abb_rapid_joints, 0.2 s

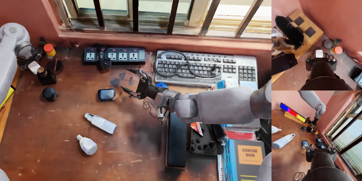R joints -139 -68 60 99 59 25 26, 538 76 124, 51 80 -33, 78 -26 57, 70. L joints 1 -44 26 -54 -136 37 -76, 618 493 33, 17 19 -97, 73 -68 0, 55. Camera 124 6 989, 39 2 -92, 6 -100 0
T_ROB_R: MoveAbsJ [-139.1,-68.4,60.1,99.1,59.1,24.6,26.2], vmax, fine, tool0;
T_ROB_R: g_MoveTo 70.4;
T_ROB_L: MoveAbsJ [1.1,-43.9,25.6,-54.5,-135.9,37.2,-76.1], vmax, fine, tool0;
T_ROB_L: g_MoveTo 54.7;

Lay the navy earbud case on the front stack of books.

T_ROB_R: g_MoveTo 71.2;
T_ROB_L: MoveAbsJ [1.1,-43.8,25.7,-54.5,-135.9,37.1,-76.0], vmax, fine, tool0;
T_ROB_L: g_MoveTo 58.0;
